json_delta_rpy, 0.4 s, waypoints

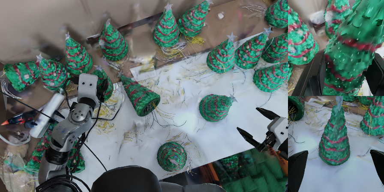R 154 -361 156, 76 45 -47, 51 -86 -1, 81. L 383 64 144, 81 -35 -48, -41 -91 -2, 42. Camera 136 -31 855, 22 -5 -97, -21 -98 0

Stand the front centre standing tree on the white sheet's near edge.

{"right": {"position": {"x": -0.1, "y": 0.2, "z": -0.2}, "rotation": {"roll": 0.0, "pitch": 0.1, "yaw": 0.1}, "grip": 1.00}, "left": {"position": {"x": -4.0, "y": -2.6, "z": -2.0}, "rotation": {"roll": -0.9, "pitch": 0.7, "yaw": -0.7}, "grip": 0.00}}
